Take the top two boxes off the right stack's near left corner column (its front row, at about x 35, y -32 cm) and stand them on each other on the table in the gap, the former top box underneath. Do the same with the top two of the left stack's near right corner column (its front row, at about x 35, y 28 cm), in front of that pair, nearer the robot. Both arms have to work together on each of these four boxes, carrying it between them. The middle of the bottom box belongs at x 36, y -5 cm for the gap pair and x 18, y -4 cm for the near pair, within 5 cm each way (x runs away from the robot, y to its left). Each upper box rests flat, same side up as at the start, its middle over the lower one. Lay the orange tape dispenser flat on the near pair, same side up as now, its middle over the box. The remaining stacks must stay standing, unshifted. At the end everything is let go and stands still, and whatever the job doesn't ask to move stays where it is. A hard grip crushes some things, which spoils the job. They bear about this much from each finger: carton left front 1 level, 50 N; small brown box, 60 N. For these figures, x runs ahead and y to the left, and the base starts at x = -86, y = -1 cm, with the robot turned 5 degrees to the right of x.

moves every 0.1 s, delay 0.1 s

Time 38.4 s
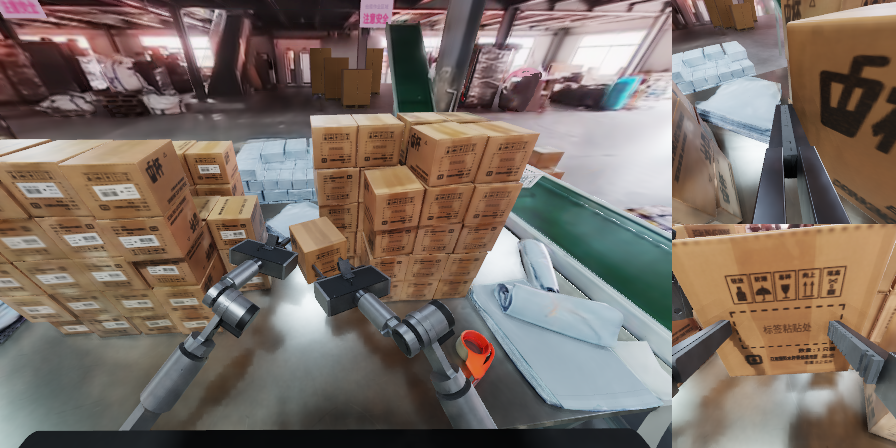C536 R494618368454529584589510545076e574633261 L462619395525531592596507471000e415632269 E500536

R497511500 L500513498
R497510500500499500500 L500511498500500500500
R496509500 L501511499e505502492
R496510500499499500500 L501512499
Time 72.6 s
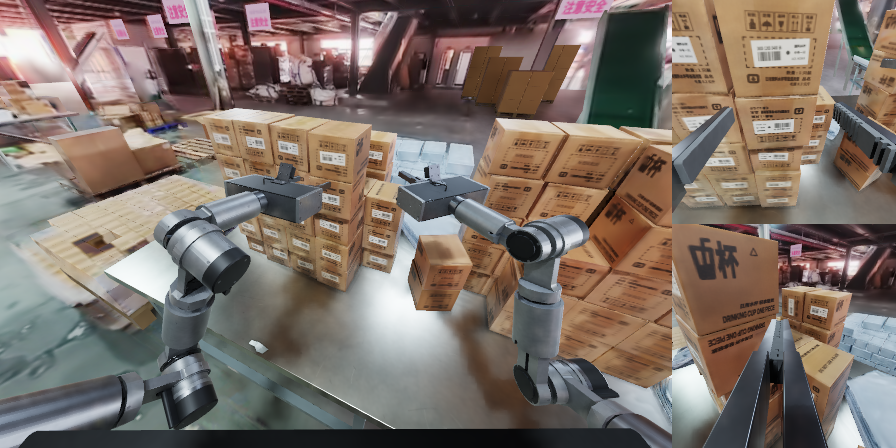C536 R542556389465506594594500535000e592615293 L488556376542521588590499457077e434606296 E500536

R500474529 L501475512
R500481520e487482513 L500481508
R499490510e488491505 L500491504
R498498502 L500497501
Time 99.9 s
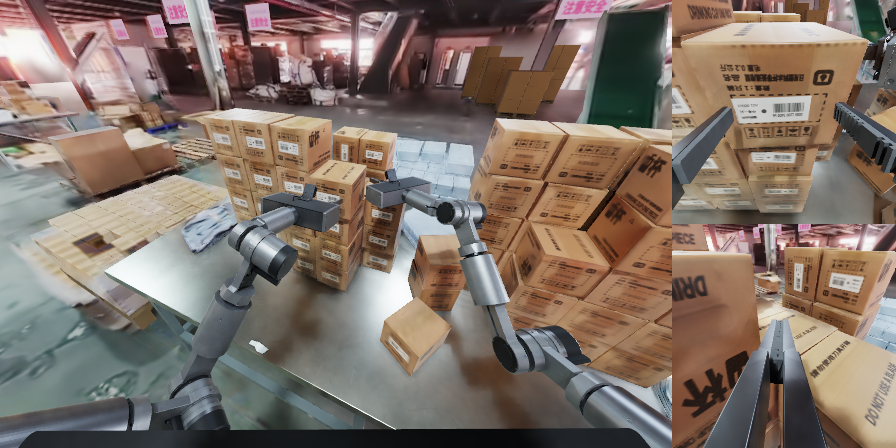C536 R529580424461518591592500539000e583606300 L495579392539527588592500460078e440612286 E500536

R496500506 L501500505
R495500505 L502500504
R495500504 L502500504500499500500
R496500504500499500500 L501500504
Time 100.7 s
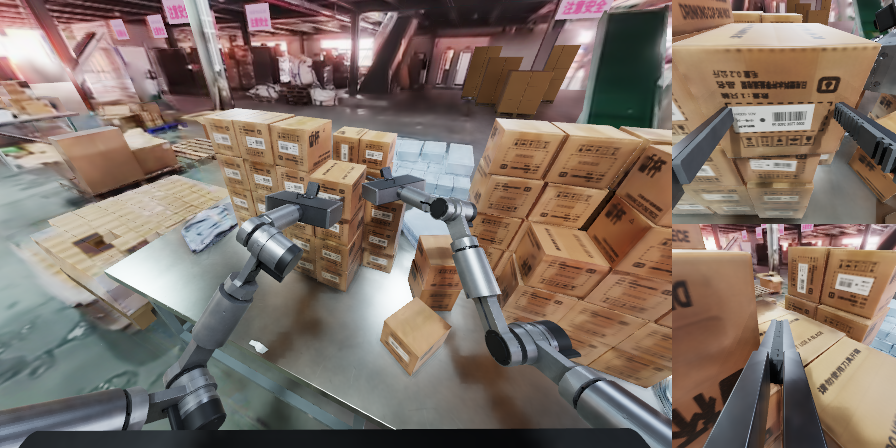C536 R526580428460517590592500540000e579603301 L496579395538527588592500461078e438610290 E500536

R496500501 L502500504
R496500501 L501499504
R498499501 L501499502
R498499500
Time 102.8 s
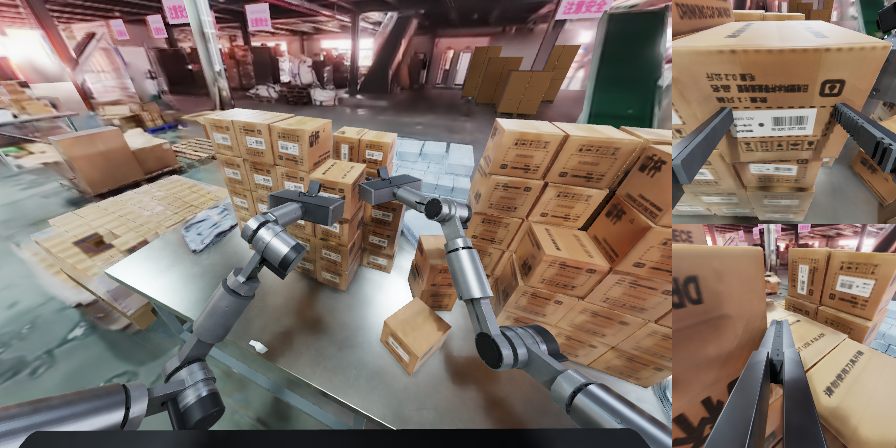C536 R525579428462517591592499539000e574603300 L497579396537528589592499462078e437609291 E500536

R503494493 L508493495
R502494493 L508493495
R503494493 L508493494
R500497496 L505496496e498496504
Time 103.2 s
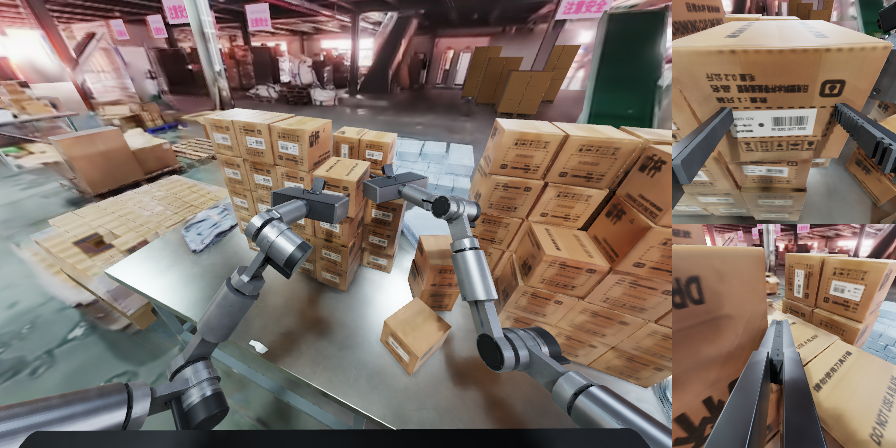C536 R528576426463517591592499538000e574604299 L500576394537528589593499462078e439607292 E500536

R497499498e494500498 L502499499e495498505
R496499498e494500498
R495500498
R496500498
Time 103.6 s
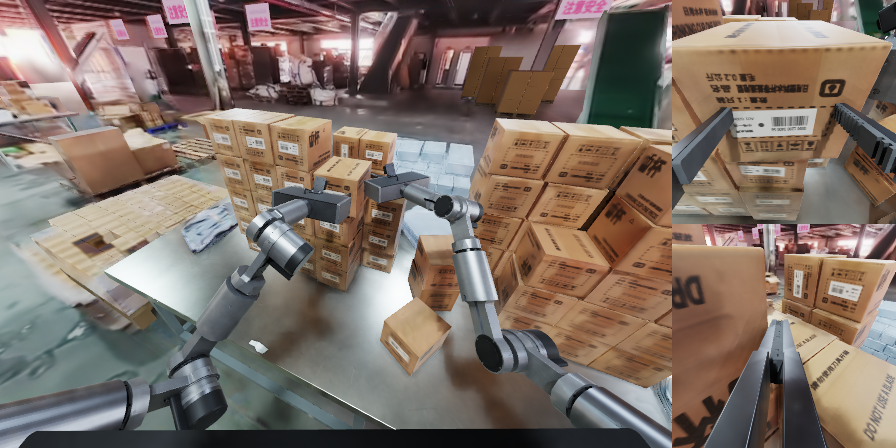C536 R529576425463517591592499538000e574604299 L501575394537528589593499462078e439607293 E500536

R497499498
R496499499
R496500499
R496499498
R496499498
R496499498
R500500494500500501500 L504499497500502500500
R504500490500501501500 L507499494
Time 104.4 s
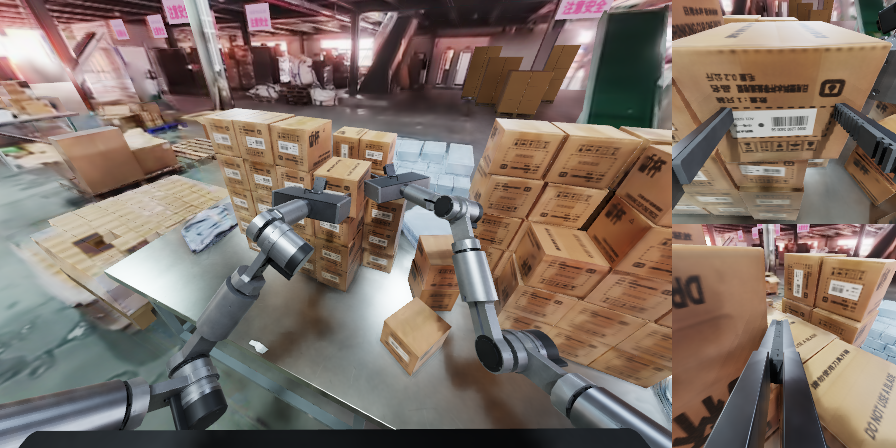C536 R529576425463517591593499538000e574605298 L501575393537528589592499462078e439607292 E500536

R505500489499502501500 L508499492500503500500
R505500488499502501500 L508499492500503500500
R505500488499502501500 L507499493500503500500
R505501489499502500500 L507499492500503500500e495499503
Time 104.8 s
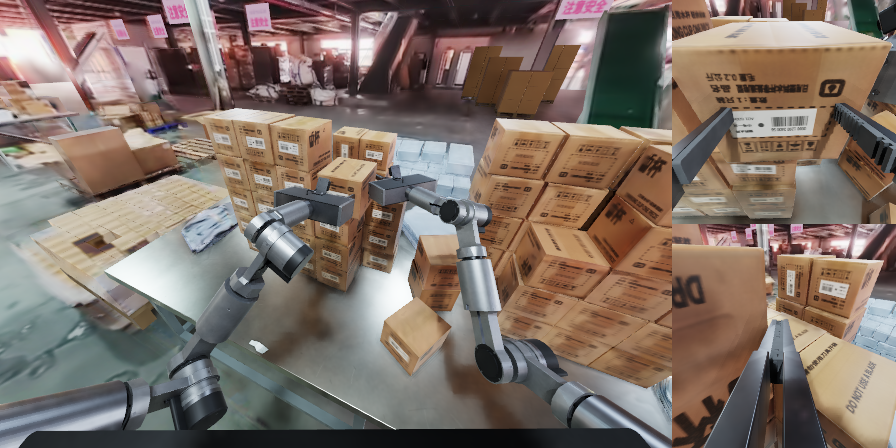C536 R533575421467517593594499534000e573608296 L503575390540528587591499458078e439607292 E500536

R505500489500502500500 L508500492500503500500e494499504
R505500489 L508499493500504501500
R505500488499502501500 L507499492500503501500
R505500488e491505491 L508499492500503500500
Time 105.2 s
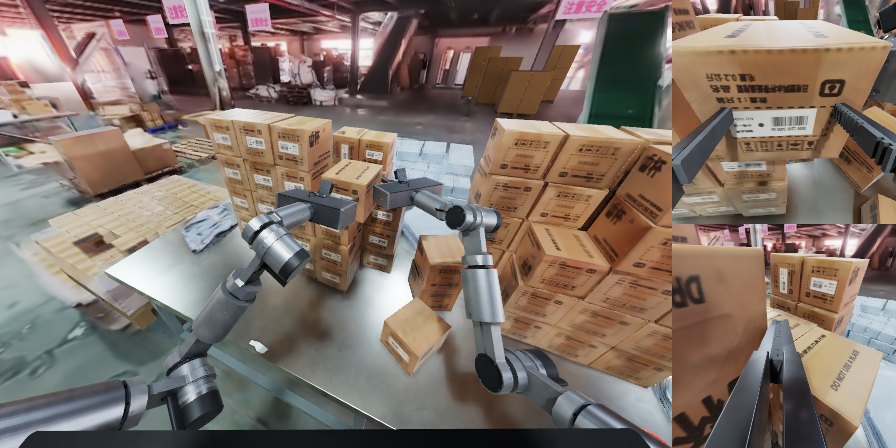C536 R536576417470517594595499531000e573610293 L506575388543529585589499455078e437607293 E500536

R505499489500502501500 L508499492500503500500
R504500489 L507499492500503500500
R504500488500502501500 L508499493500503500500
R505500488 L508499493500503500500
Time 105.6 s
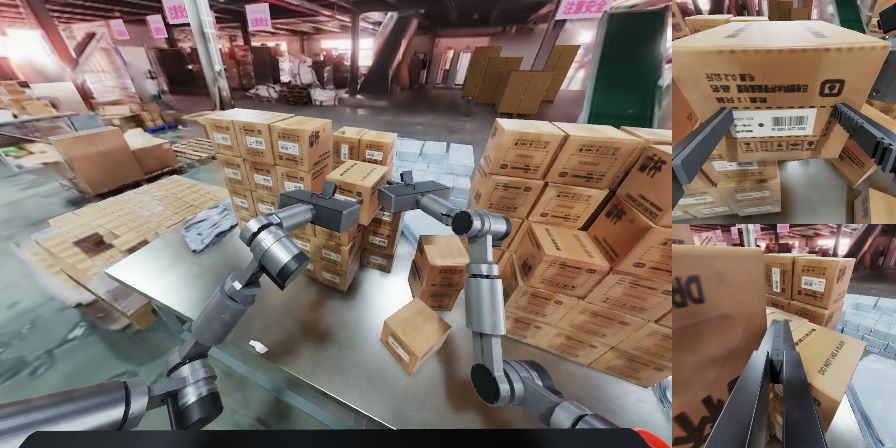C536 R541575412474517595597500526000e570613290 L509574384547529584587500451078e437607293 E500536

R505500489499502500500 L507499492500504500500
R505500489 L508499492500504500500
R504499489500502501500 L508499492500503500500
R505499489 L508500492500503500500
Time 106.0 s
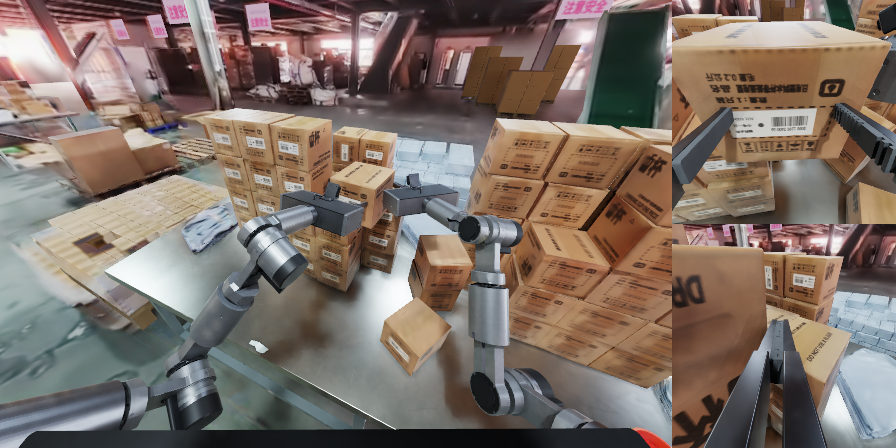C536 R545576407478518596598500522000e570615287 L512574381551529581585499447078e437608293 E500536

R505500488500501500500 L508499492500503500500
R505500489499502500500 L508499492500503500500
R504500489499502501500 L508499492500503500500
R504500489500502501500 L507499493501503500500
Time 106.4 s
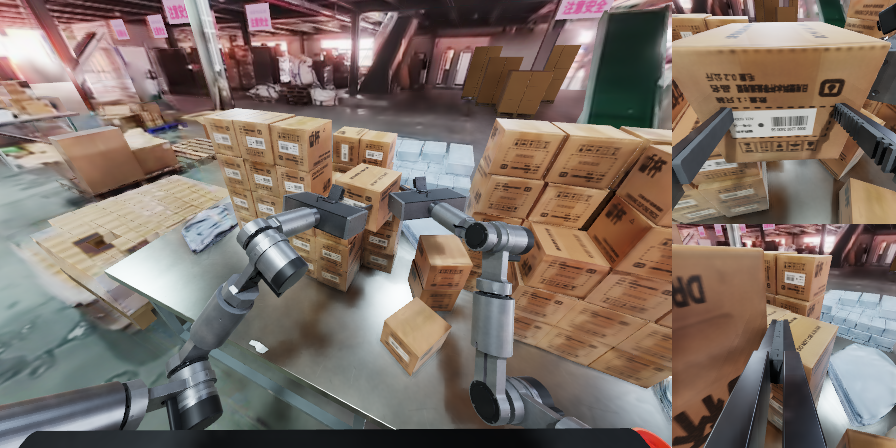C536 R548576404482519597598500519000e569617285 L514574378553529579583499445078e438608292 E500536

R505500489500502501500 L507500492501503500500
R505500488500502500500 L508500492500503500500
R504501488 L508500492500503500500
R504501489500501501500 L508501492500503500500
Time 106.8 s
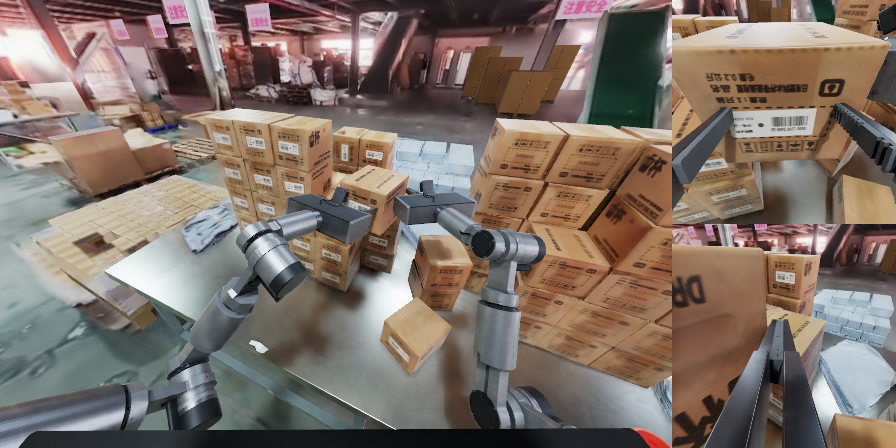C536 R552576398486518597599500514000e568619282 L517574375557529577581499441078e438608292 E500536

R504502489499502501500 L507502492500503500500
R504502489 L507502491500503500500
R503502489500501500500 L507502491500503500500
R503503488500502500500 L507502492500503500500
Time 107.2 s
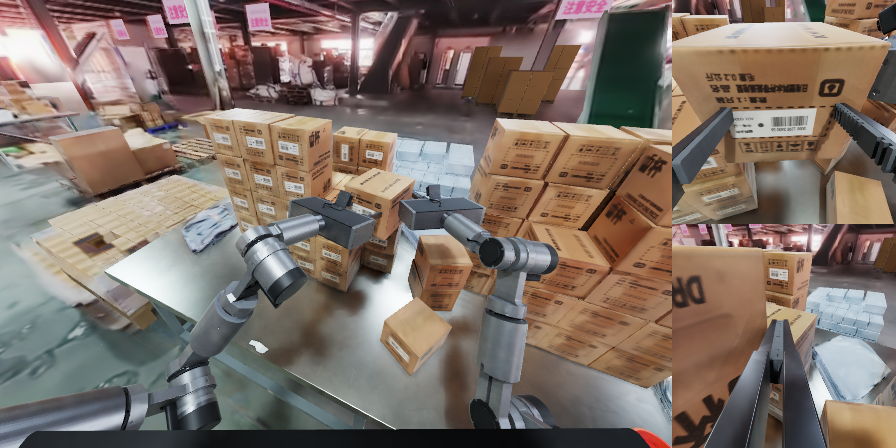C536 R555577394489519598599500511000e567620279 L519575372559529575579499438078e438609291 E500536

R504503488 L507503492500503500500
R503504489500501501500 L507504491500503500500
R503505489 L507504491
R503505489500501501500 L506504492500502501500
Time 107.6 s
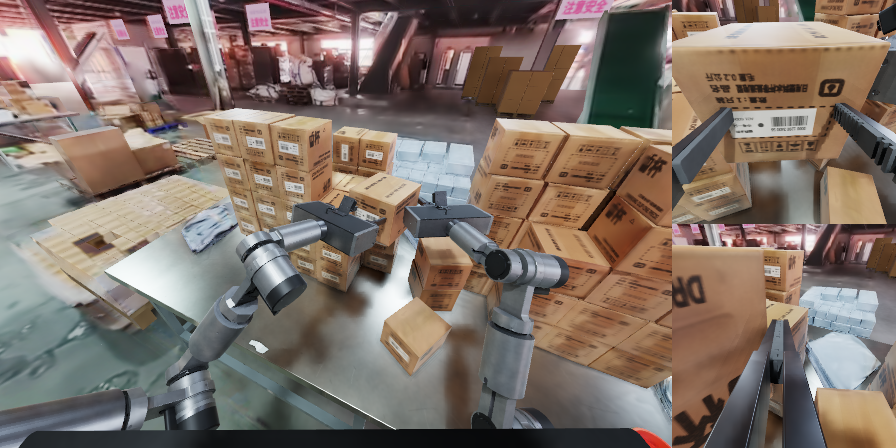C536 R559579389493519598600500507000e567623275 L522577368562530573576499435078e438611290 E500536

R502505489500502500500 L506505492500503501500
R502505489 L506505491e504506491
R502506490500500501500 L506506491500502500500e506506490
R502506490500501501500 L506506491500503500500
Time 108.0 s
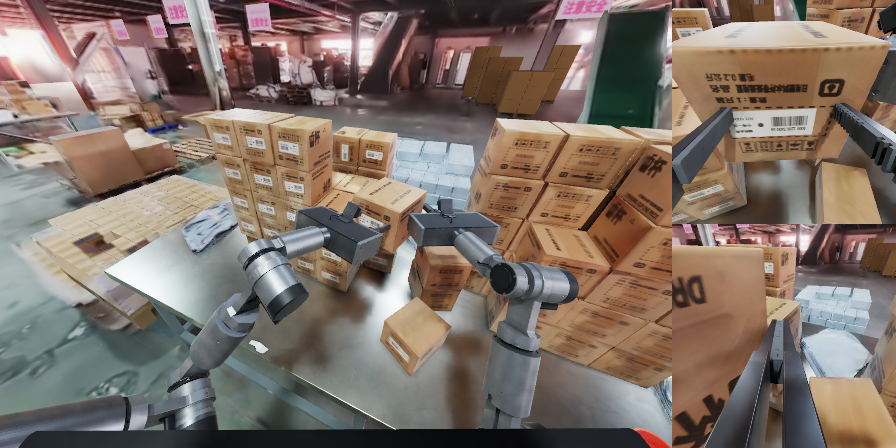C536 R562581385496519598600500504000e567626270 L524579364564530571574499433078e439612288 E500536

R502506489 L506506491
R502506489500501500500 L506506491500502501500
R502507490 L506507492499502501500
R501507490500500501500 L506506492499502500500e505504491
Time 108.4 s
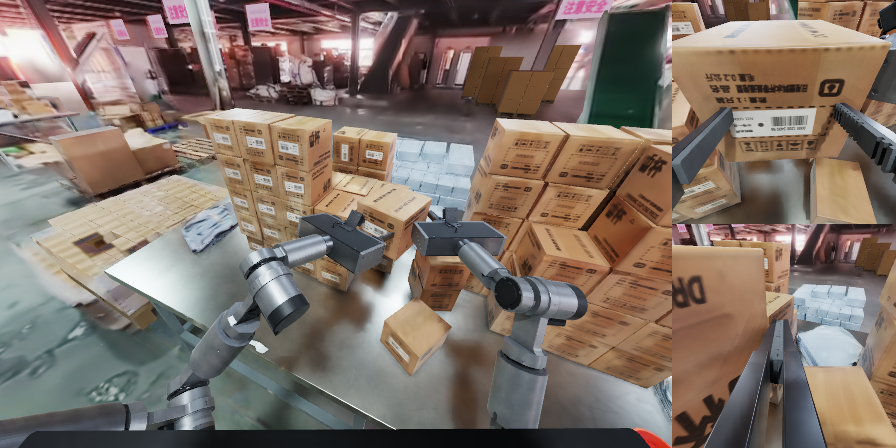C536 R564584380499519598600500501000e567628265 L526582361565531569573499431078e439614285 E500536

R502506490500501501500 L505506491500503500500e506505490
R502506490 L505507491500502501500
R502507489500501500500 L506506491499502501500
R502507489 L506506491
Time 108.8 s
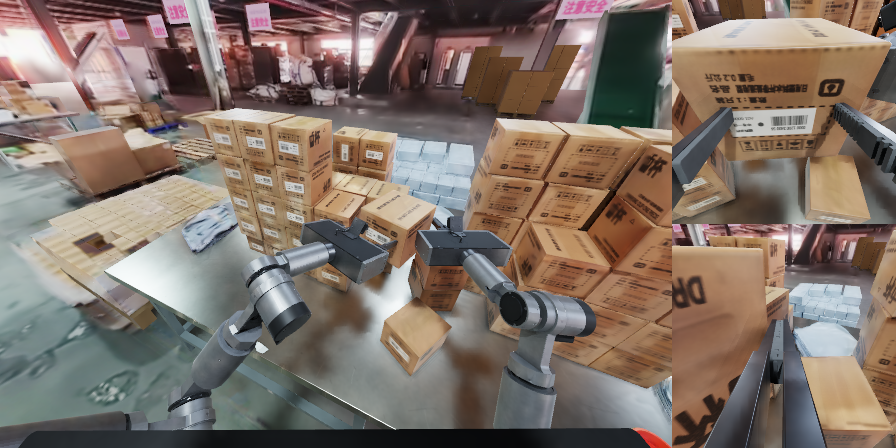C536 R567587376501519598600500499000e568630259 L528586357567533567571499429078e440616282 E500536

R502506490500500501500 L506506491500502501500
R502506490500501501500 L506506491500503501500
R502506490 L506506491
R502507490500501500500 L506506491499502501500e507503490
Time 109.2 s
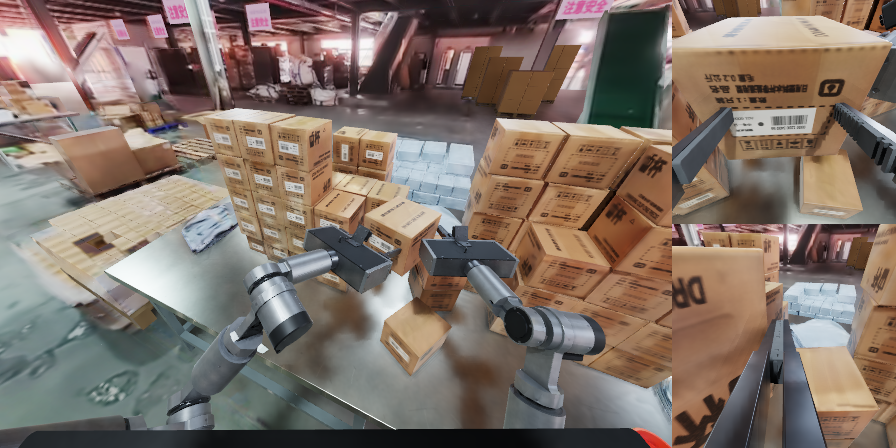C536 R569590371504519598600500496000e569632253 L530589354568534565569499428078e440617281 E500536

R502506490 L505506492e508502490
R502506489500501501500 L506506491499502501500
R502506490 L506506491499503501500
R502507490500501500500e507504485 L505505492
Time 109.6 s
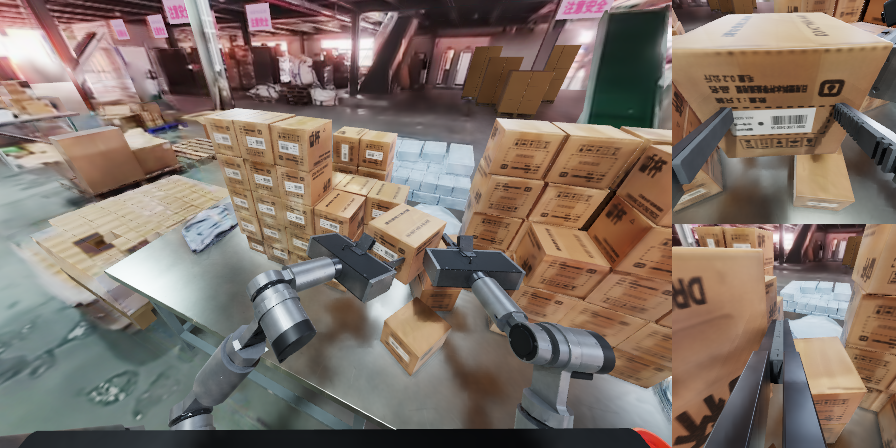C536 R571593367506520598600500494000e570634247 L532592350569537562567499426078e442619278 E500536

R502507490 L506506491500502501500
R502507490500500500500 L506506491499502501500
R502506490500501501500 L505506491499502501500e506503490
R502506490 L506506491500503501500e507503489
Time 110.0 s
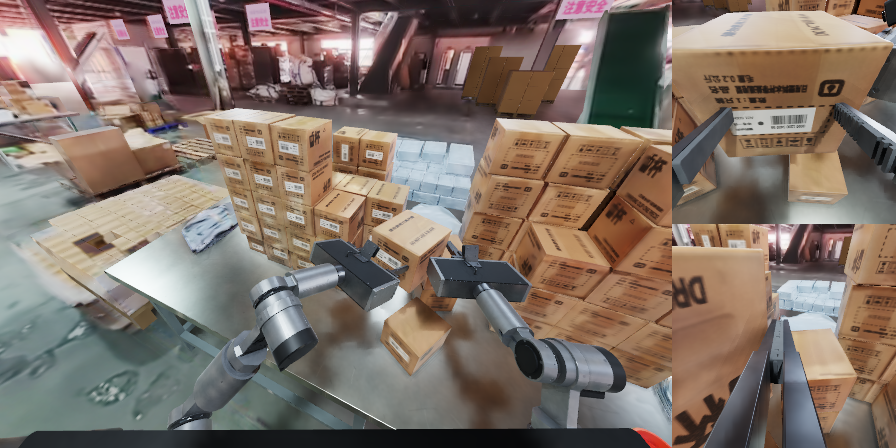C536 R574596363508520598600500491000e572635241 L534595347570538560565499424078e442620276 E500536

R502506490500501500500 L506506491
R502507490 L506506492499502501500
R502507490500501501500 L506506492499502502500
R503507490 L506506491499502501500
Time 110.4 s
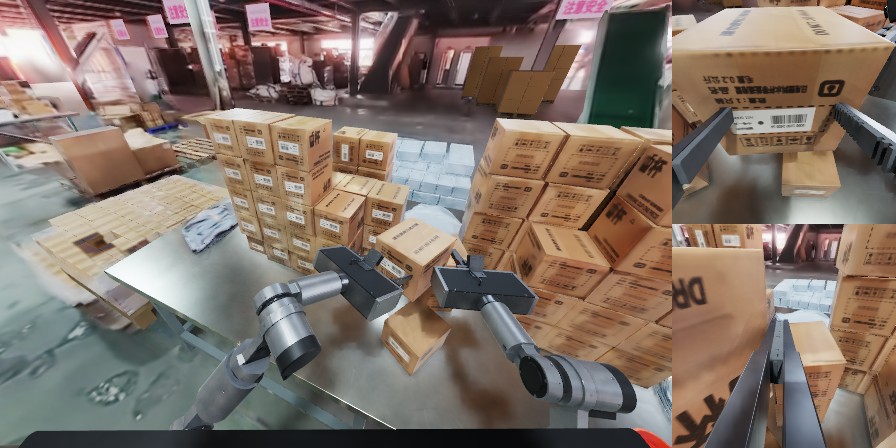C536 R576600358511520597599500489000e573635234 L536598344571541558564499423078e444621273 E500536

R502507490501500500500 L506507491499502501500
R502508491501501500500 L505507492499502501500
R502508491 L505507492499502501500
R502508491500500501500 L506507492e505502490
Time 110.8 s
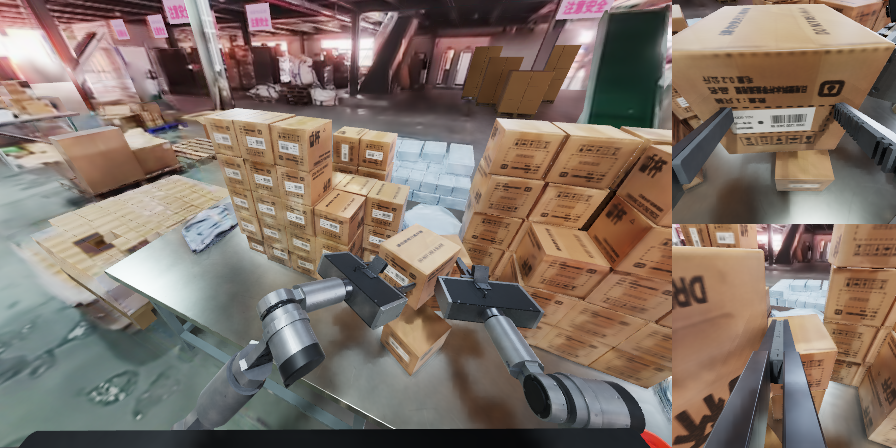C536 R578603354513519597599500487000e575635226 L538601341571543556562499421078e444621272 E500536

R502508492500501500500 L506507493500502501500e506502489
R502509492e498496482 L506508493500502501500
R502510492 L506509493500502501500
R502510492500500501500 L506509493
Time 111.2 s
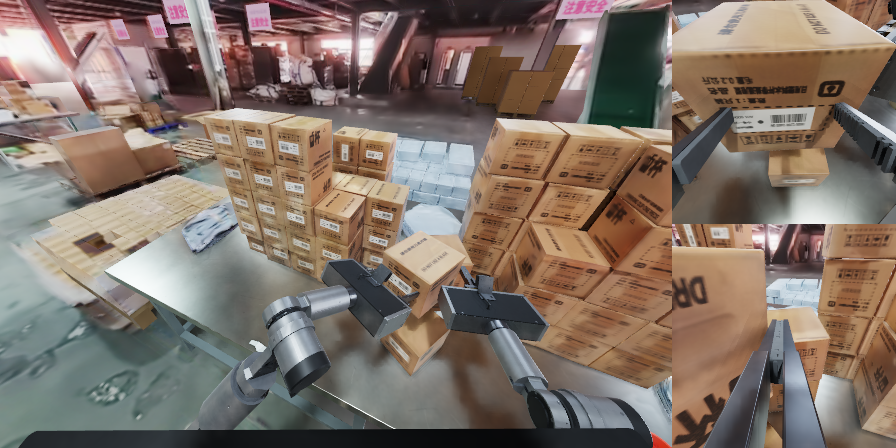C536 R580607351515519597599500485000e576634218 L540605338572545554560499420078e445622268 E500536

R502510493 L505509493499502501500
R501510493500501501500 L505509493
R501510494 L505509494e503504487
R501511495 L505510495e503505485
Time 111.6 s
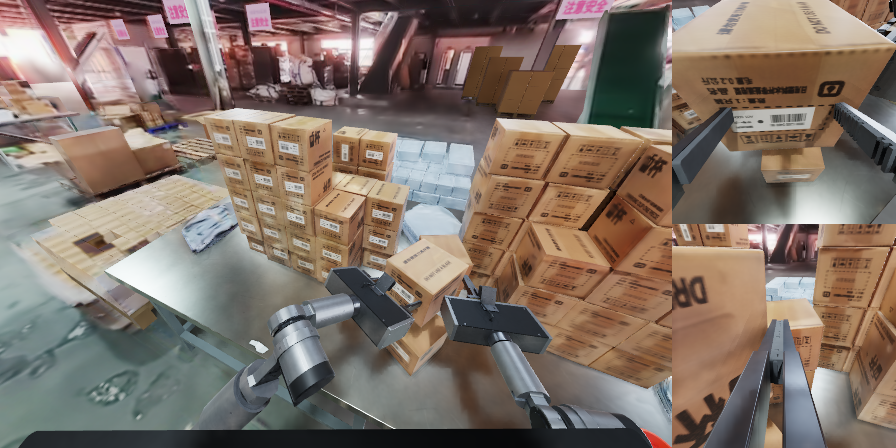C536 R582612348516519597599500484000e578633211 L541610335572546552559499419078e445624266 E500536

R501512495 L505511495
R501511496 L505510495500502500500
R501511497 L504511496
R501511498 L504511497e502504485
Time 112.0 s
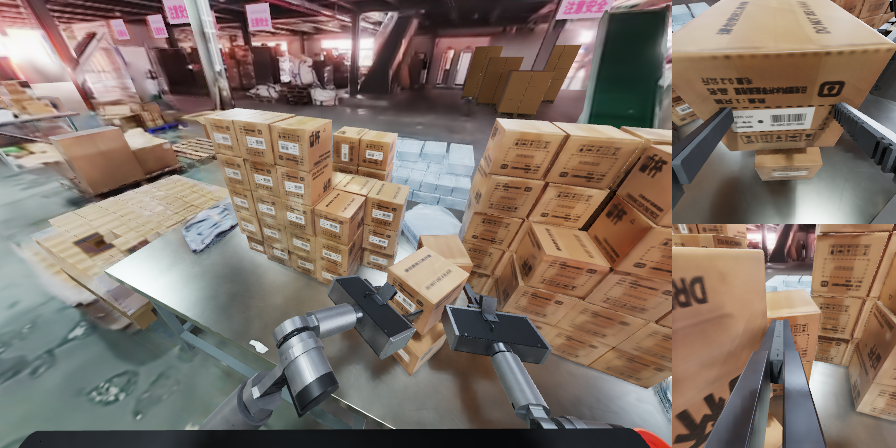C536 R584617346516519597599500484000e580631206 L543615334572547551558499419078e445626262 E500536

R500512498 L505511497e504504482
R500511498 L504511497
R500511498 L504511497
R500512499 L504512497
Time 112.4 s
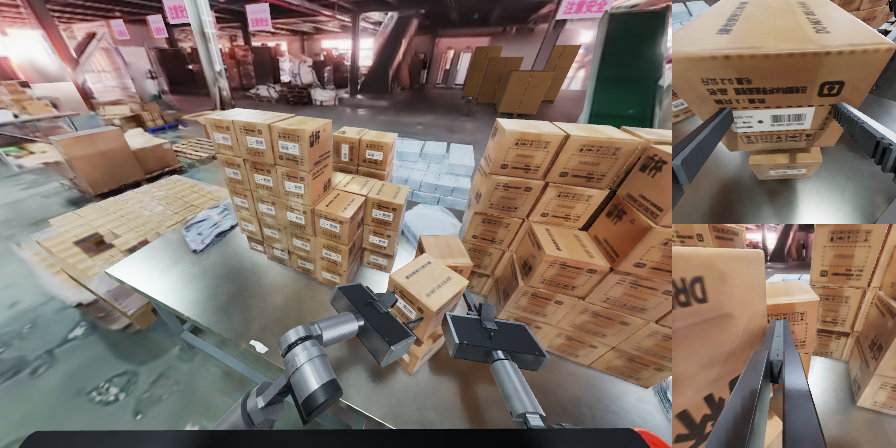C536 R585622345516519597599500484000e582630202 L544621333572547551558499419078e445627257 E500536

R500512499 L504512498e501503486
R499511498e496496494 L504511498e503502484
R499506499e495497496 L503505498
R498505500 L502505498
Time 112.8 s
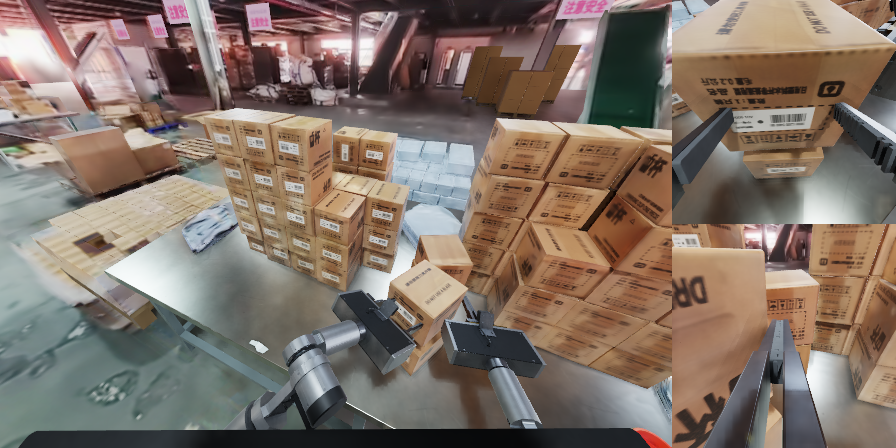C536 R586628344516520597599500484000e582629200 L545626332572547551558499419078e445628253 E500536

R498507500 L502507498
R498507499 L502507499
R498506500 L502506499e503500489
R499506500 L502506498e504500487
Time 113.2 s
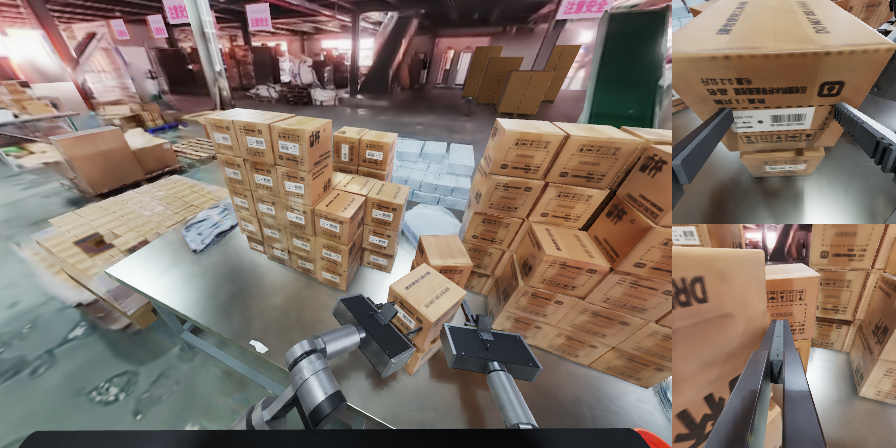C536 R586631344516519597599500484000e581628199 L545630332572547551558499419078e444629251 E500536

R499505500 L503505498
R498503500 L503503499
R498503500 L502503499
R498503500 L502503499
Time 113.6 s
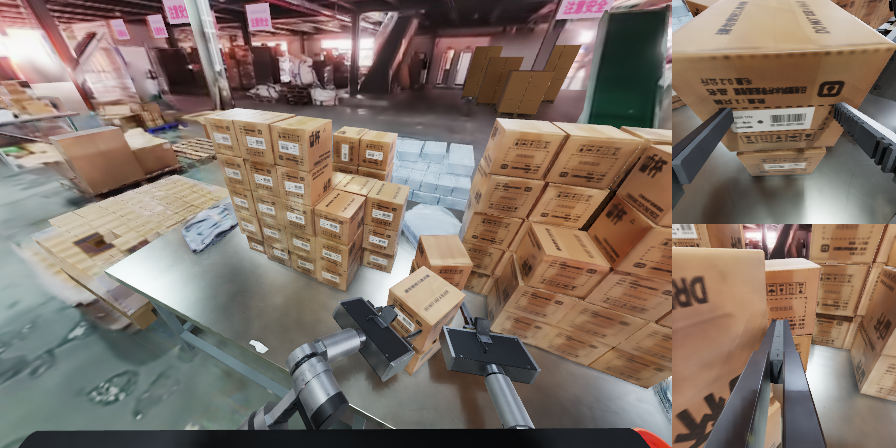C536 R586634344516519597599500484000e581627198 L545632332572547551558499419078e445629248 E500536

R498503500 L502503499
R498503500 L501502499e503500492
R498502500 L501502499e504499491
R498502500 L502502499
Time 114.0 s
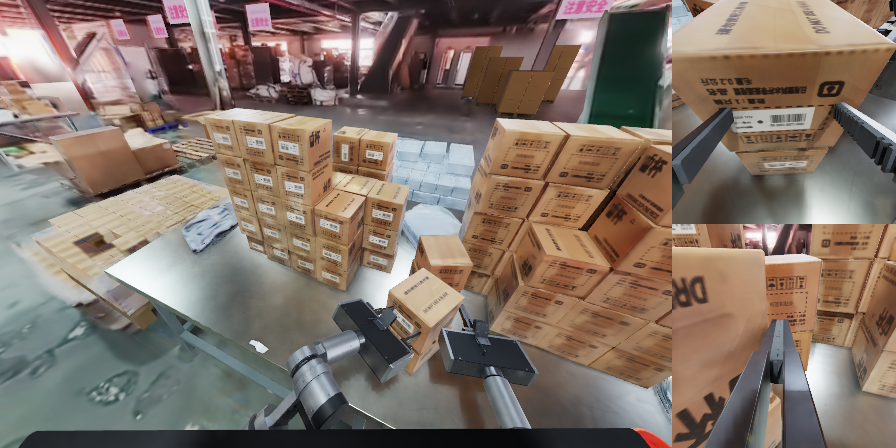C536 R586636344516520597599500484000e580627198 L545634332572547551558499419078e445630247 E500536

R498503501 L502503499
R498503501 L502503499
R498502500 L502502500
R498502500 L502502500
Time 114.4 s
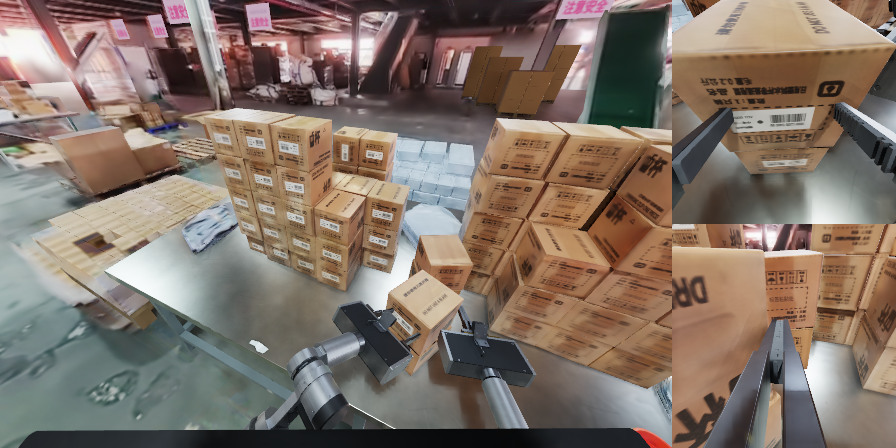C536 R586638344516520597599500484000e580627197 L545636332572547551558499419078e445630246 E500536

R498502500 L502502499
R498502500 L501502499
R498501500 L501501499e502499494
R498500500 L502500499e503499494
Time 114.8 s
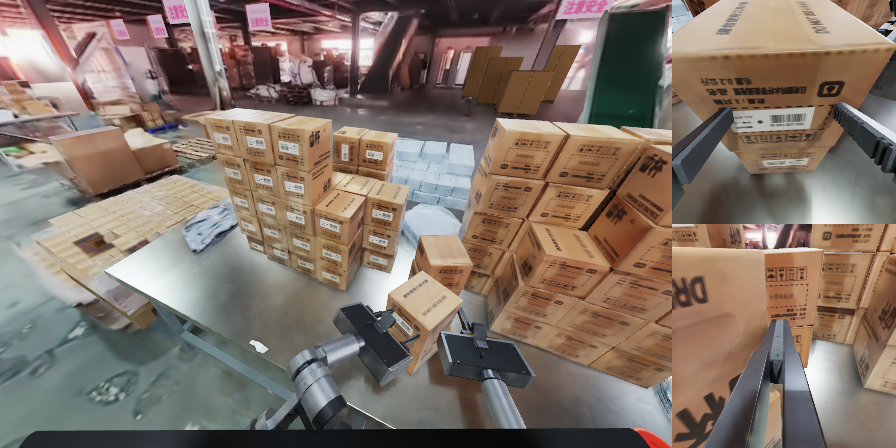C536 R586639344516519597599500484000e580627197 L545637332572547551558500418078e445630245 E500536

R498499501 L502499499
R498498501 L502498499
R498499500 L502498499
R498499500 L501498499
R498498500 L502498499
R498499500 L502499499
R498499500 L502498500
R498498500 L502498499
R498499501 L501498499
R501498500 L501498499
R503497500 L500498499
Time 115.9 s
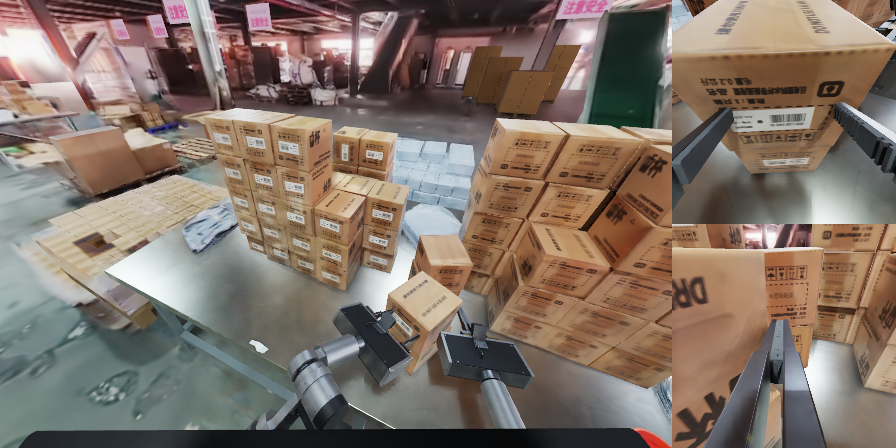C536 R586639344516519597599500484000e580627197 L545638332572547551558500418078e446630244 E500536

R504498500 L500498499
R503499500 L500498499
R503499500e500500500 L500498499
R503498499 L499499500
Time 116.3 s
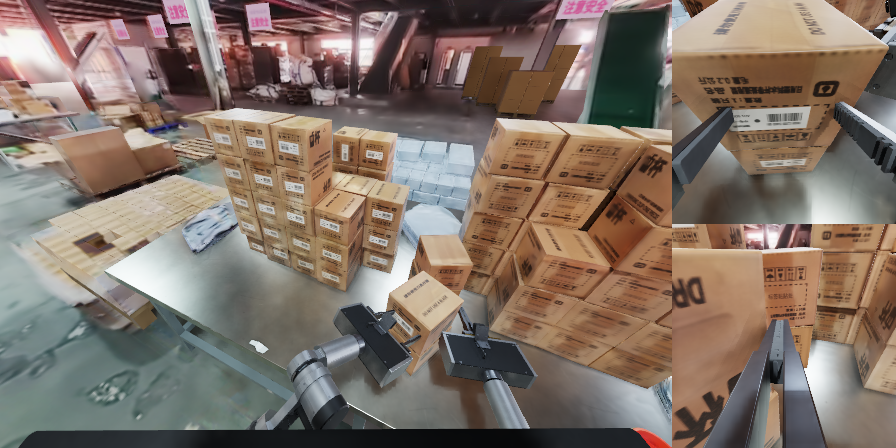C536 R587639344515519597599501485000e582627197 L546637331573546550557499418078e445630244 E500536

R504498499 L499498500
R504499500 L499499500
R504499500 L499499500
R503493500 L499493500
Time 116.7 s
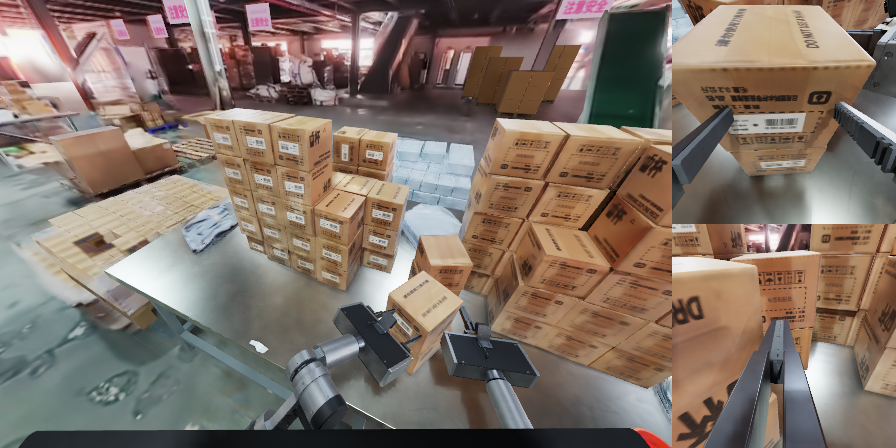C536 R587638344514519597599502485000e583627197 L546636331573546550557499418078e446630244 E500536

R502488500 L499488500
R501492500 L500493500e504498497
R500498500 L500498500
hold
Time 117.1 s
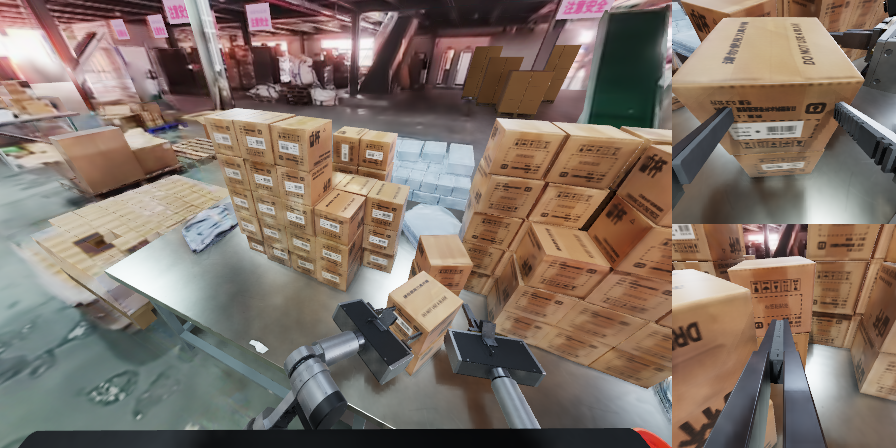C536 R588635344514519597599502485000e584627197 L545633331573546550557499418078e447629244 E500536

hold
B495500500
B490500500
B485500500
B482500500
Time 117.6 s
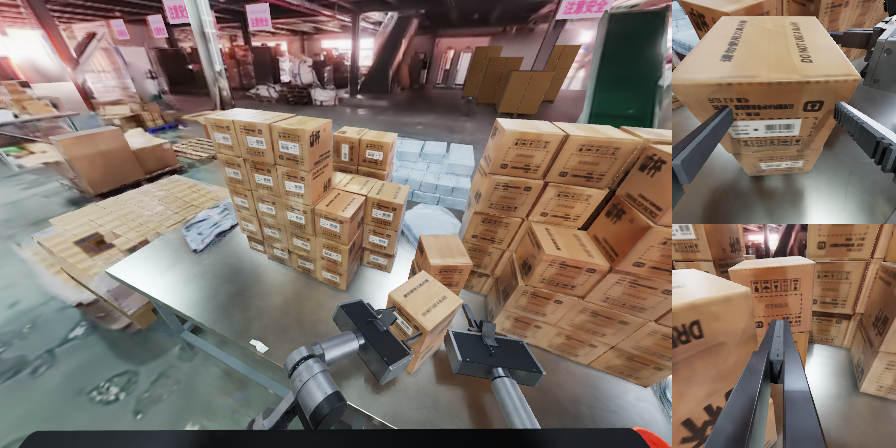C536 R588635343514519597599502485000e584627196 L545633330573546550557499418078e447629243 E500536

B481500500
B482500500
B482499500
B482499500
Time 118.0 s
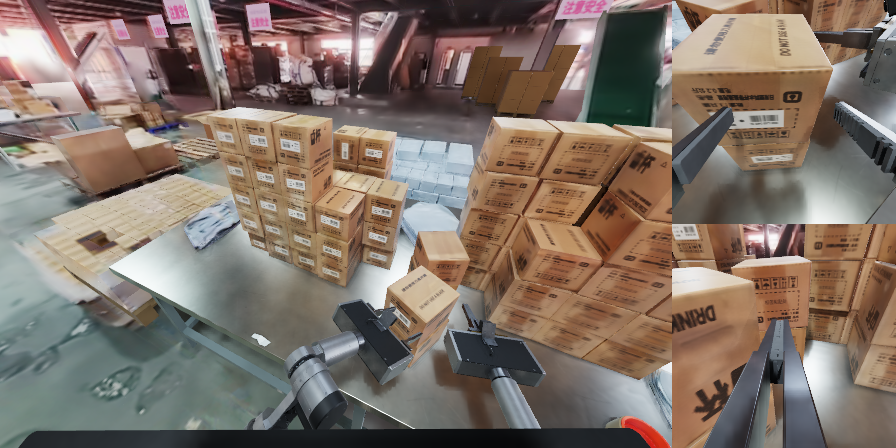C536 R589635341516519597599502483000e582628195 L545633329574546549555499417078e445629244 E500536

B481499500
B481500500
B481500500
B481500500
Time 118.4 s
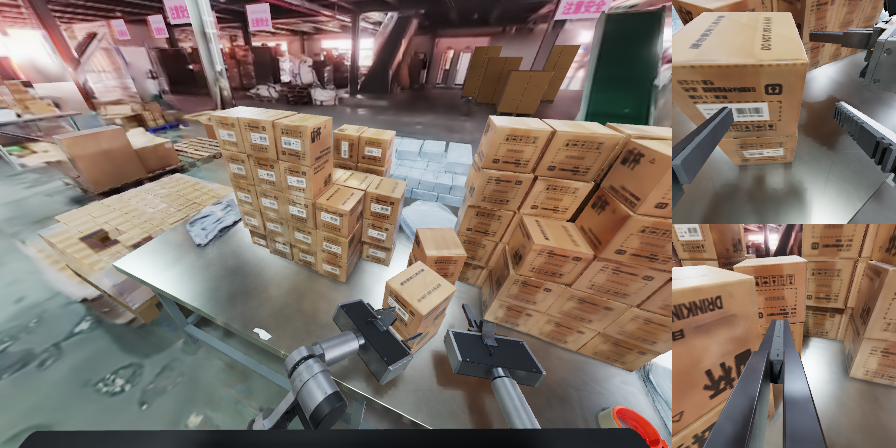C535 R589636344515519597599502484000e583628198 L545634332574546549556499417078e446630246 E500536

B482500500
B482499500
B482499500
B481499500
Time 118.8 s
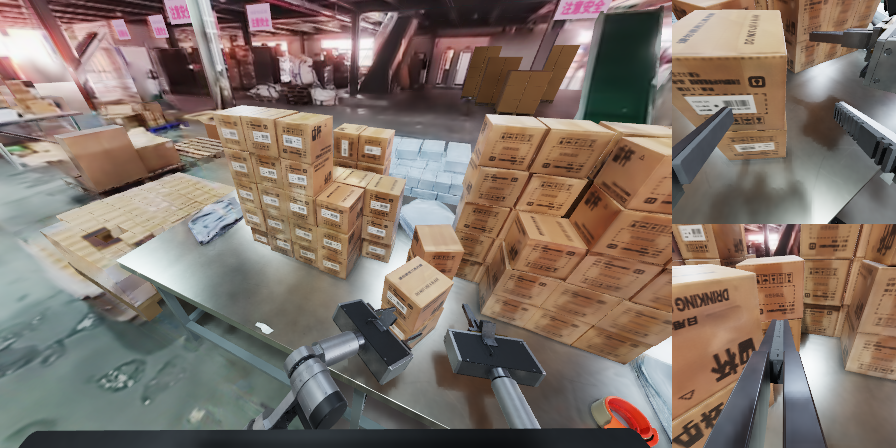C536 R585635343515519597599502484000e579627197 L541633331574546549556499417078e442629245 E500536

B481500500
B481500500
B481500500
B482500500
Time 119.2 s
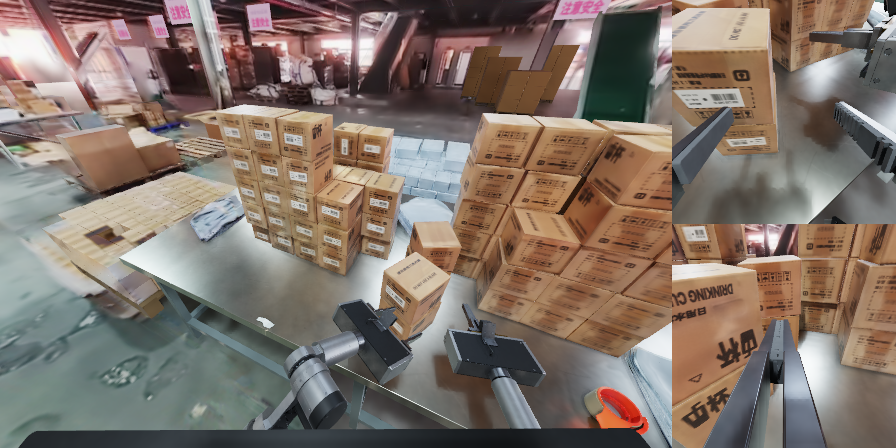C536 R588638344514519597599502485000e584630197 L545636331573546550557499418078e447632244 E500536

B482500500
B482499500
B481499500
B481499500
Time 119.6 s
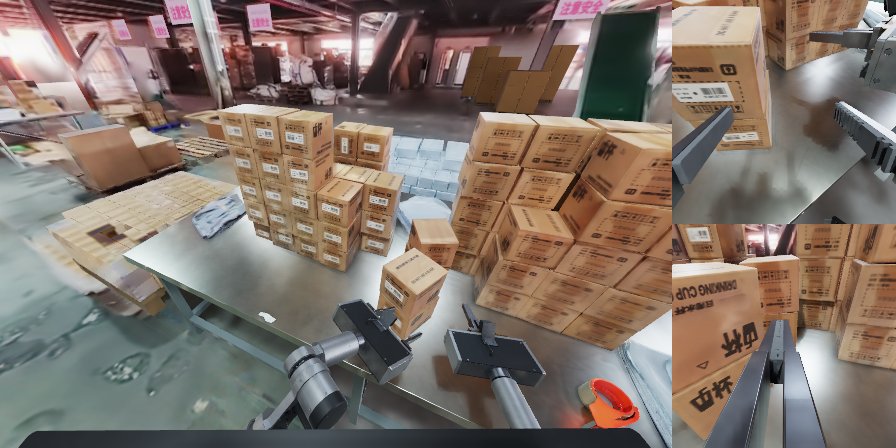C536 R588637341515519597599502484000e582629194 L544635328574546549556499417078e445631243 E500536

B481500500
B486500500
B492500500
hold
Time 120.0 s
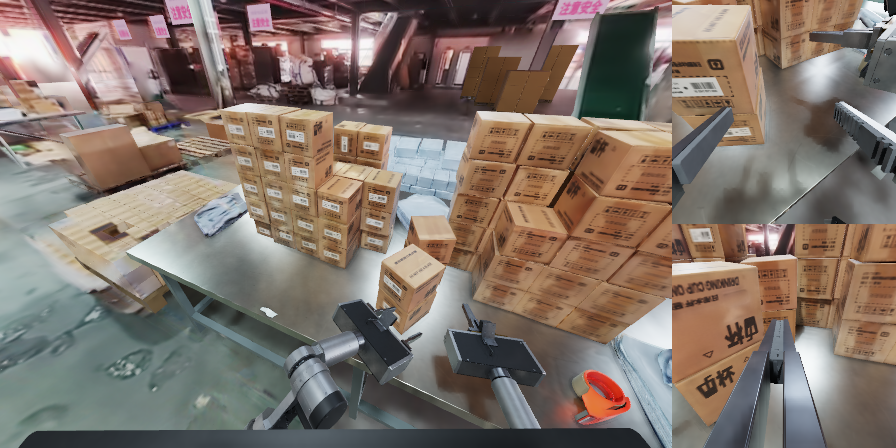C536 R590641344515519597599502485000e585634198 L546639332574546550556499417078e447635246 E500536

hold
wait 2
R504502500499501499500e497500501
R514507501497503499500e499502504
R528514502494505498500e504504508
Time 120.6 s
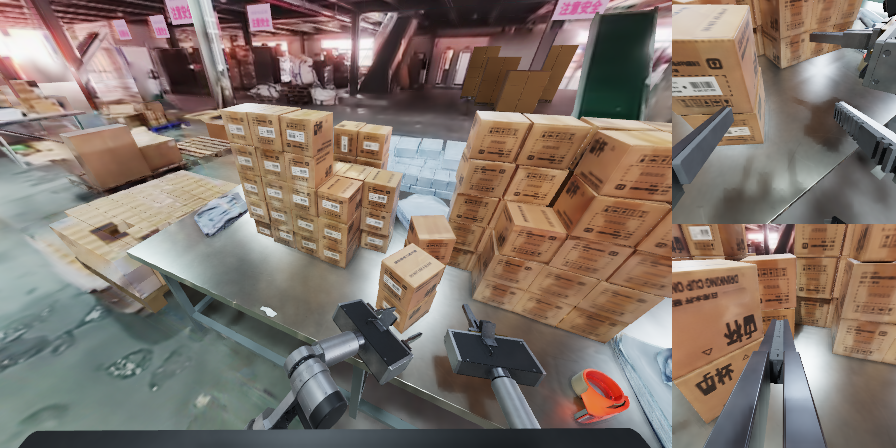C536 R590642345515519597599501484000e585634198 L547639332574546550556499417078e447635246 E500536

R541519502492507497500e508507512
R552523501490509498500e511508516
R561525498487511498500e514509519
R567524494486512499500e516509522
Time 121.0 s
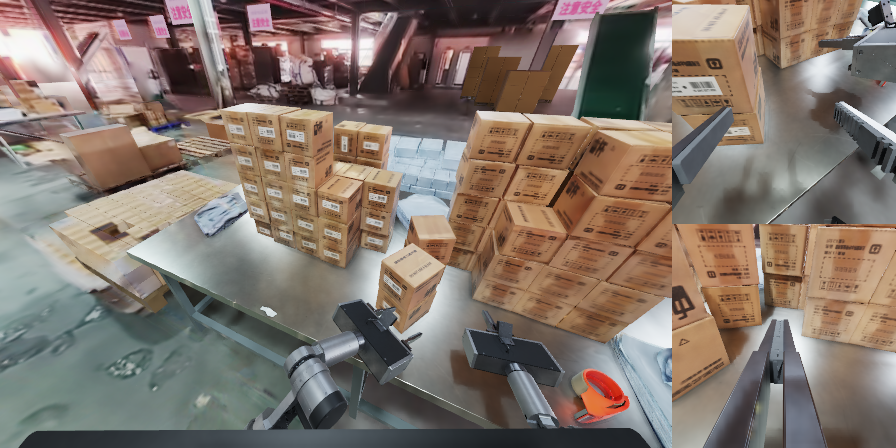C536 R610652345528533590596494472000e588637204 L547639332574546550556499417078e447635246 E500536

R570522490486513500500e517508523
R570520485486513502500e518508525
R567517481486513504500e519506526
R562514478487513505500e520505527
